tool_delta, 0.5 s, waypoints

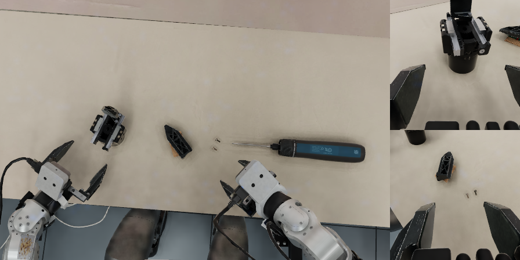R 72 895 91, -60 58 55, 68 2 73, 47. L -213 945 130, 54 30 78, 82 -1 -57, 79. Camera 1010, 0 98 19, 100 0 0

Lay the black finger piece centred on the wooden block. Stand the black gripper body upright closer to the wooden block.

R501507497499501500499 L501500498499500499501
